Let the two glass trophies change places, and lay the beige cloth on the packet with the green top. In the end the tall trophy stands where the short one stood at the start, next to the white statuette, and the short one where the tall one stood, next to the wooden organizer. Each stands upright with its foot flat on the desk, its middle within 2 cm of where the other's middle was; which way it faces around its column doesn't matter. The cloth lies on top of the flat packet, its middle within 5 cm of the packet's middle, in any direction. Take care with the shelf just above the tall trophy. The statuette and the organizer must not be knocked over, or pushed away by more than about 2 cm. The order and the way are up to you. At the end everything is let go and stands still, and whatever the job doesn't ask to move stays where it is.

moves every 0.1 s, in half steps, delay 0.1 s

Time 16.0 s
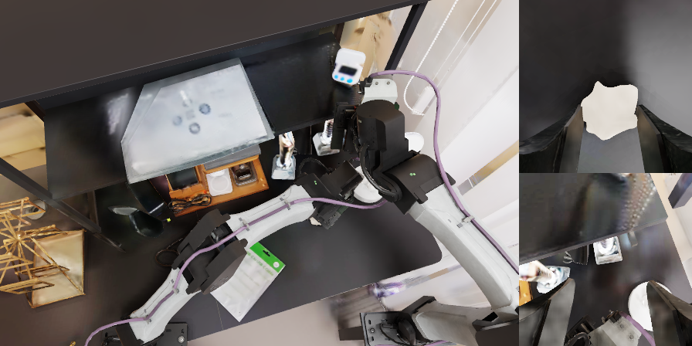C564 R549655357501543590600501498065 L538727325528590533569505428046

L498502497
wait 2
L494480494
L488458489
L459432467
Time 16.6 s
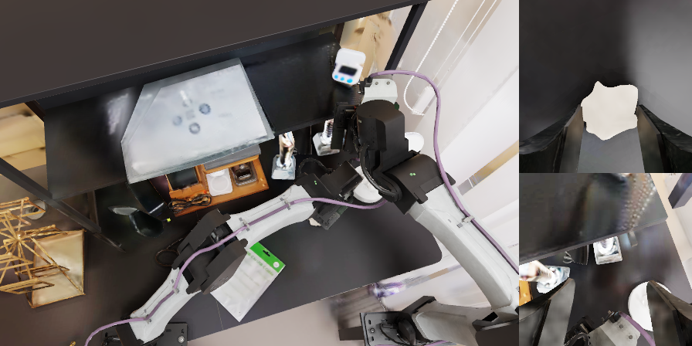C564 R549655357501543590600501498065 L537728324527591532569505428046

L436406446
L406404420504500495490
L397412411508500490490
L397436407508500487490
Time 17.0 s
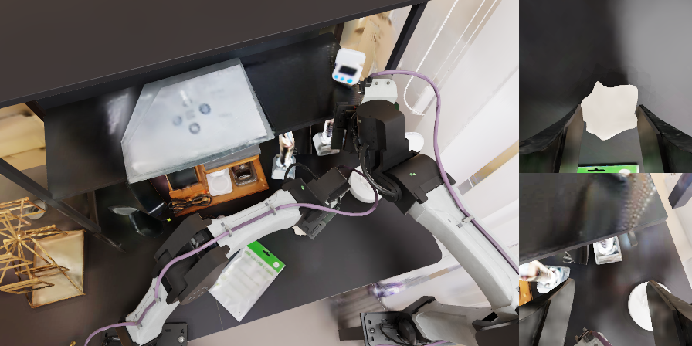C564 R549655357501543590600501498065 L523722314521594528569506428046

L406454413511498484490
R498526508504500500500 L412464416511498484490
R498552516512500500500 L417464416512498482490
R497592528522500500500 L436472430512498482490
